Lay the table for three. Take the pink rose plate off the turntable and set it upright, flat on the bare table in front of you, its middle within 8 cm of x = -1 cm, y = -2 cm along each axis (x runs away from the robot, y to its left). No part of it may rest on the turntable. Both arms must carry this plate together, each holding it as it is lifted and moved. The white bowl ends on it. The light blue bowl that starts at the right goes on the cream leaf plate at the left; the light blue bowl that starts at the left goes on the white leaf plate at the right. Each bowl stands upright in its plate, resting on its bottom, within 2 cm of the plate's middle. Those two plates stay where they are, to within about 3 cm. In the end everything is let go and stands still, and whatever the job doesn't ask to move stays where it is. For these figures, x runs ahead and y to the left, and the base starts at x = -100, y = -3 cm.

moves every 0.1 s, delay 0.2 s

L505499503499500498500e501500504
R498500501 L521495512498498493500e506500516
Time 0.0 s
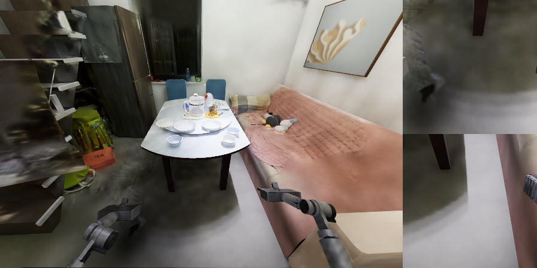C532 R600680383499568574600501501092e605637255 L405690366500566575600498502093e403639238 E500532

R498500501 L542489523496498486500e511499532
R499499501 L564479531494499480500e515496546
L582467535492500477500e519491558
R499500501 L596454532489502477500e523483567
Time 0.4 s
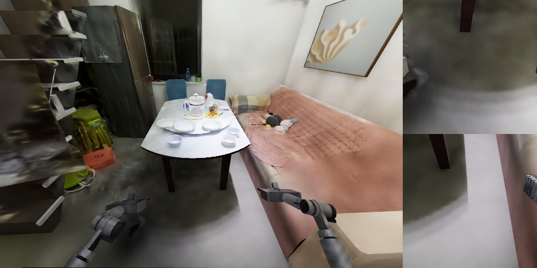C532 R600680383499568574600501501092e605637255 L421687374511570570598480505093e406638250 E500532

L604440524487505479500e525474571
L605429512486509482500e525465571
L598424498485511487500e525457567
L585422485486512493500e525451561
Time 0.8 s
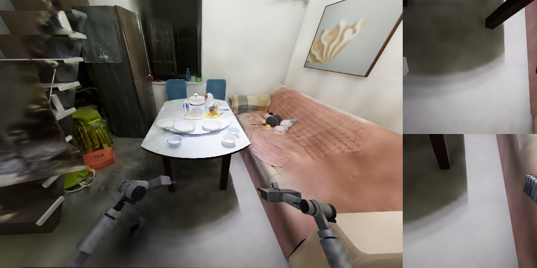C532 R600680383499568574600501501092e605637255 L463665383538576553587452507093e415628277 E500532

L568426475488512498500e524449551
L551436471490511502500e521451541
L535448472492509505500e518456531
L522462478495506505500e514465521
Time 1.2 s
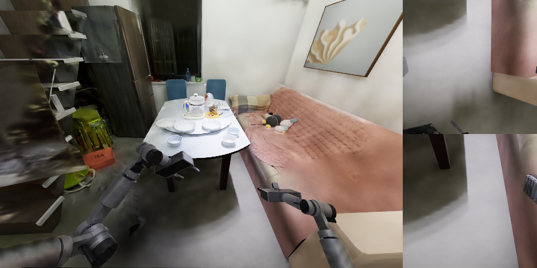C532 R600680383499568574600501501092e605637255 L491639375548582532586448503093e423612297 E500532

L512477487498503503500e508480511
L505490496e503492504
L502497500
hold
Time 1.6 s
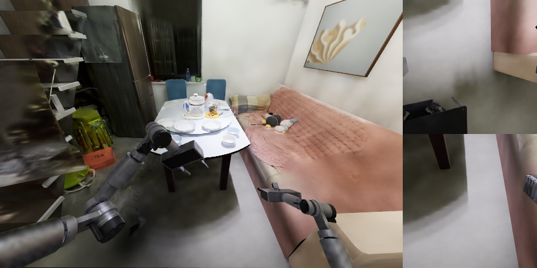C532 R600680383499568574600501501092e605637255 L499626366545586523589454500093e428599305 E500532

hold
L502499500
L502499500
hold
R498497502500500501500e500499502
R492489505499500504500e502498508
R485478508498500509500e505496515
R479467510498500512500e508493521
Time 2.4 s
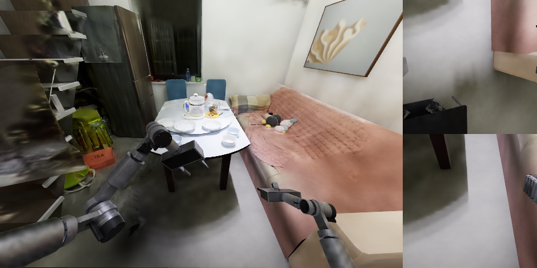C532 R599678383497568573600504500092e606636257 L499626366545586522589454500093e428599306 E500532

R473458508497499514500e510490526
R468452505495497515500e512487530
R466447500494496515500e512484533
R466445493493495514500e513482533
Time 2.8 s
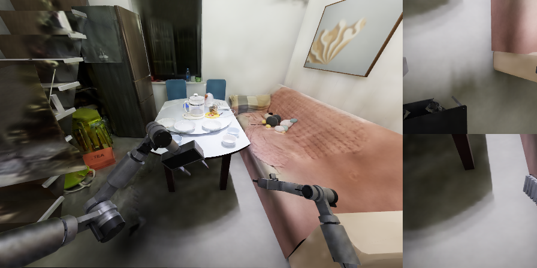C532 R587662386481570569597525501092e609633267 L499626366545586522589454500093e428599306 E500532

R468446486492494512500e513480532
R473450480492494509500e512480530
R478455476492494507500e512480526
R484463474492494504500e511481523
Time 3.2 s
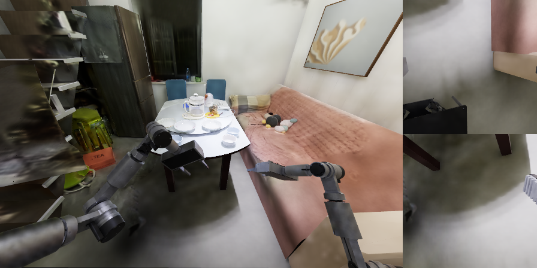C532 R575642382465572559591541504092e614626279 L499626366545586522589454500093e428599306 E500532

R489470476493495502500e509483519
R493479481495496501500e506487513
R497488489498498500500e504493507
R500496496e502497502
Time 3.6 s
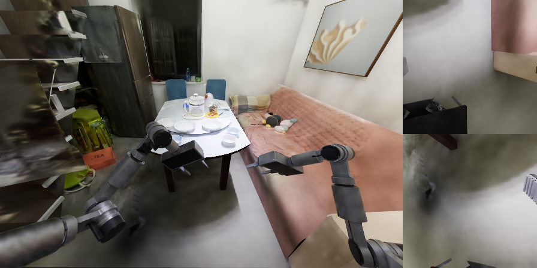C532 R568627370456576547588547506092e618619288 L499626366545586522589454500093e428599306 E500532

R500499500
hold
hold
hold
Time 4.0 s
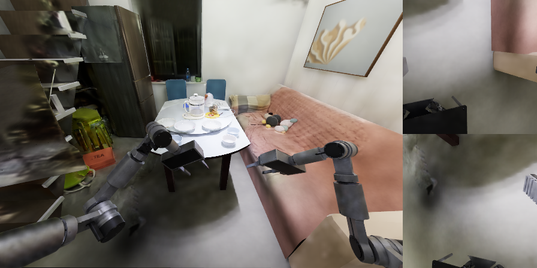C532 R568625370456577547588547506092e618617290 L499626366545586522589454500093e428599306 E500532

hold
B505500502
B510500503
B515500504
B518499504
B519499505
B518499505
B518499505
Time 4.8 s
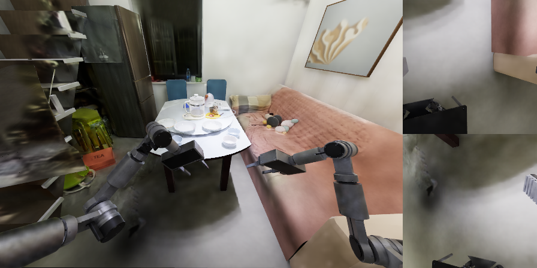C533 R561627368456577547588547506092e611618287 L492627365545586522589454499093e420600305 E500532

B518499505
B518499505
B519499505
B519499505
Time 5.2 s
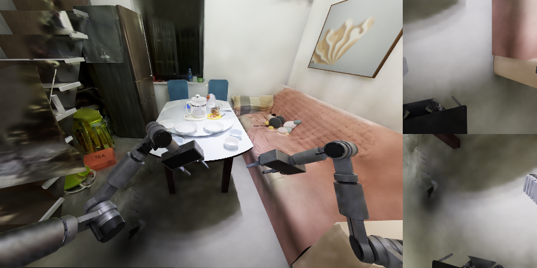C532 R563626369456576547588547506092e614618289 L495626366545586522589454500093e424599306 E500532

B519499505
B519499505
B518500505
B518500505
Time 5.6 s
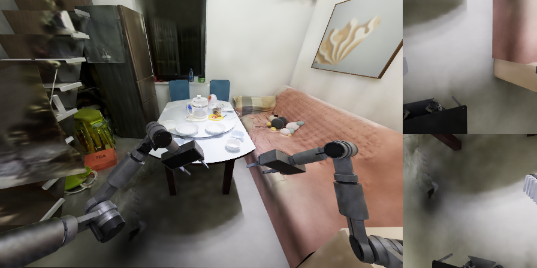C532 R565621371456576547588547506092e615613291 L497621368545586522589454499093e425595308 E500532

B518500505
B518499505
B519499505
B519500505
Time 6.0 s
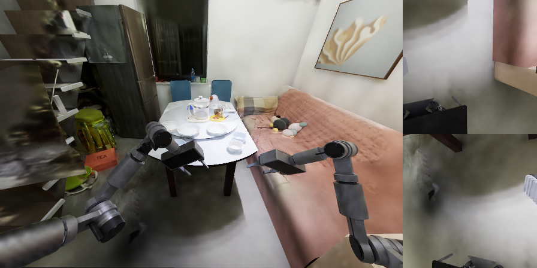C532 R566627368457577548588547505092e615619287 L497628366545586522589454499093e425601306 E500532

B519500505
B519500505
B518500505
B518500505
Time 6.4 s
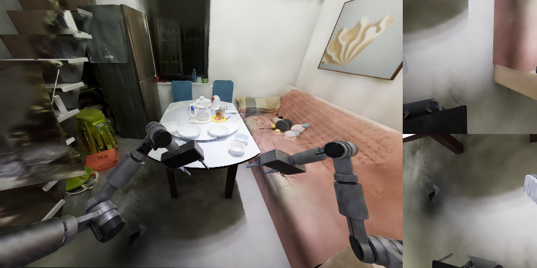C532 R564624366456577547588547507092e614616286 L495624363545586523589454500093e424598301 E500532

B518500505
B518500504
B519500504
B519500505
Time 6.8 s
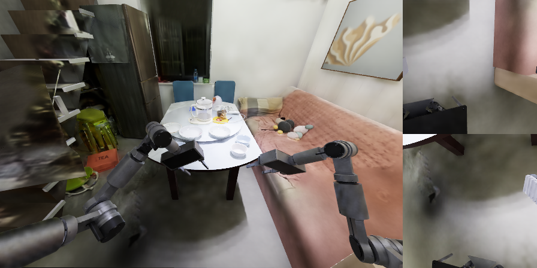C532 R566627371457577548588547505092e615619290 L497627368545586522589454499093e425600308 E500532

B519500505
B519500505
B518501505
B518501505
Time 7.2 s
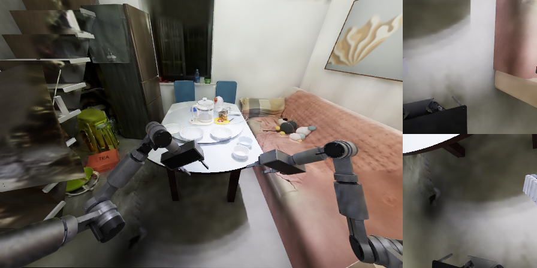C533 R565628369456577547588547506092e615619288 L496628366545586522589454499093e425601306 E500532

B518501505
B518500505
B519500505
B519500505
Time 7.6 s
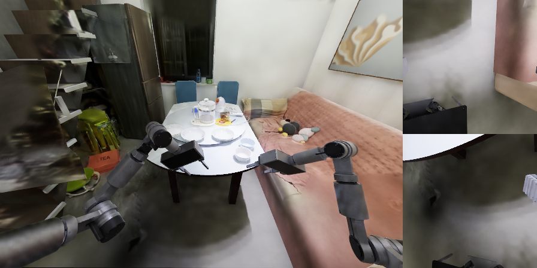C532 R569623375456577547588547506092e619615295 L500623372545586522589454500093e429597311 E500532

B519500505
B519500505
B518500505
B518500505
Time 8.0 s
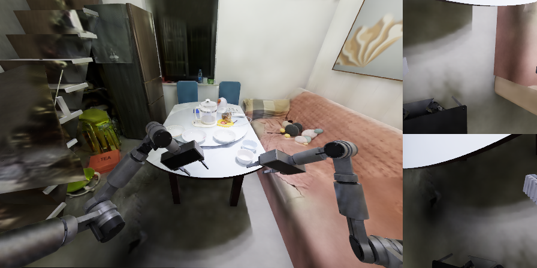C532 R564626370457577548588547505092e613617289 L496626368546586522589454499093e423599308 E500532

B518500505
B518500505
B519501505
B519501505
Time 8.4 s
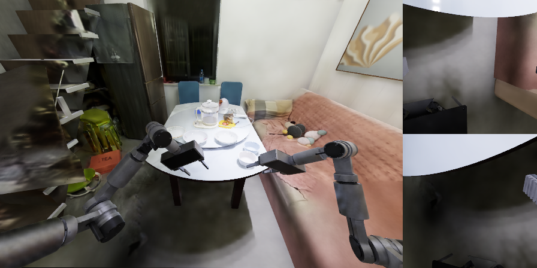C532 R564628368456577547588547505092e614620287 L496628365545586522589454499093e424601305 E500532

B519501505
B519500505
B518500505
B518500505
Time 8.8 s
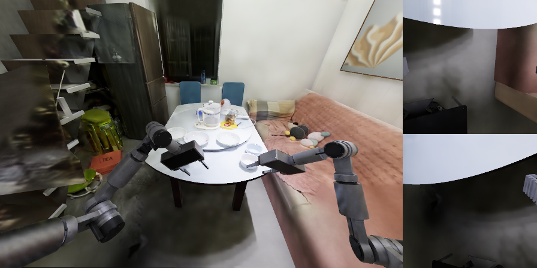C532 R565623366457577548588547504092e614615285 L497623365546586521589454498093e424597305 E500532

B518500505
B519500505
B519500504
B519500505
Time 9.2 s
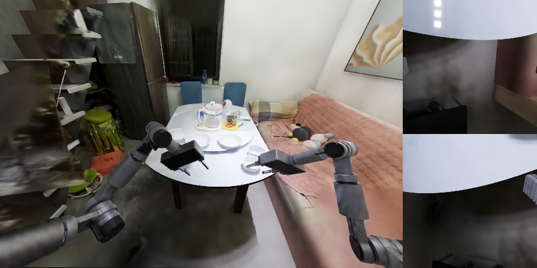C532 R564622370457577548588547505092e614614289 L496622367545586522589454499093e424595307 E500532

B519500505
B518500505
B518500505
B518501505
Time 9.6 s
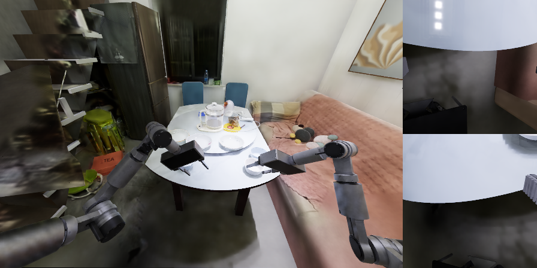C532 R565625370456577547588547506092e616617290 L497626367545586522589454500093e426599306 E500532

B519501505
B519501505
B519500505
B519500505
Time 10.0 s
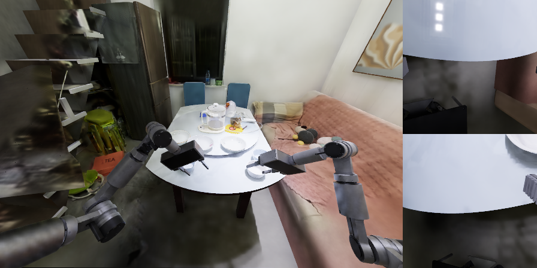C532 R564625370456577547588547506092e614617290 L495625367545586522589454500093e424598306 E500532

B518500505
B518500504
B518500505
B519500505
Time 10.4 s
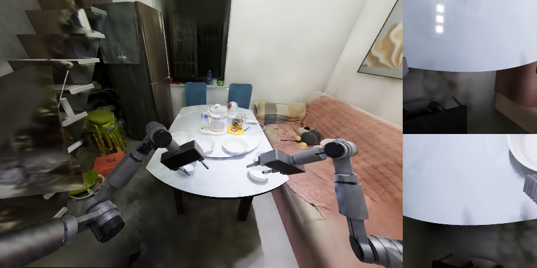C532 R569626369456577547588547506092e619618289 L500626366545586522589454499093e429599306 E500532

B519500505
B519500505
B519500505
B518500505
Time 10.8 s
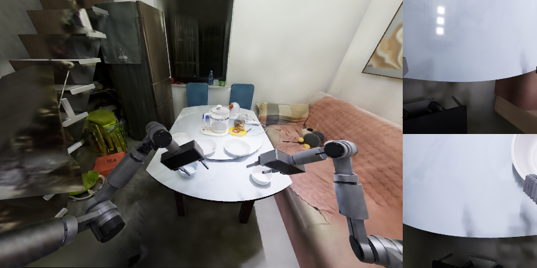C533 R567628370456577547588547507092e618620290 L498628367545586523589454500093e427602305 E500532

B518500505
B518500505
B518501505
B519501505
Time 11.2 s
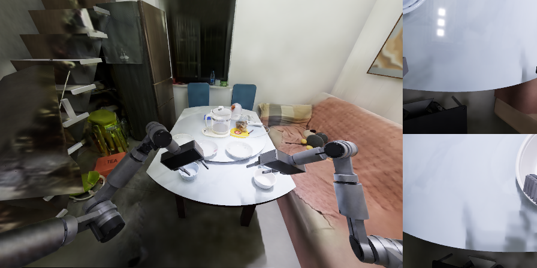C532 R565624370456577547588547506092e616616290 L497625367545586522589454500093e426598306 E500532

B519501505
B519500505
B519500505
B519500505
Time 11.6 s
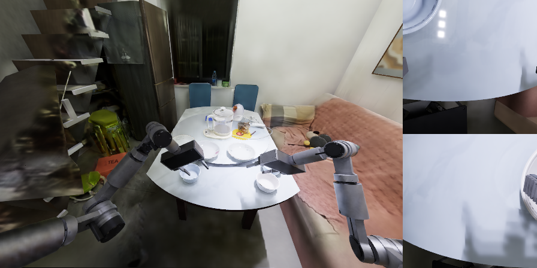C532 R565624368457577548588547505092e615616287 L497624366546586522589454499093e425598306 E500532

B518500505
B518500505
B518500504
B519500504
